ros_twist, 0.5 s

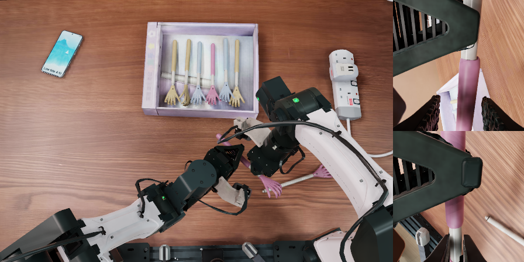R 192 -106 123, -28 28 -92, 61 -68 -39, 8. L 233 -61 117, 59 -69 -42, -31 29 -91, 33. Camera 40 30 906, 30 0 -95, -2 -100 -1

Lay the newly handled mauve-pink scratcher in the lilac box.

right_twist: {linear: {x: 0.096, y: 0.021, z: 0.000}, angular: {x: -0.04, y: -0.08, z: -0.25}}
right_gripper: {position: 0.000}
left_twist: {linear: {x: -0.035, y: 0.059, z: 0.022}, angular: {x: 0.04, y: 0.10, z: 0.02}}
left_gripper: {position: 0.033}
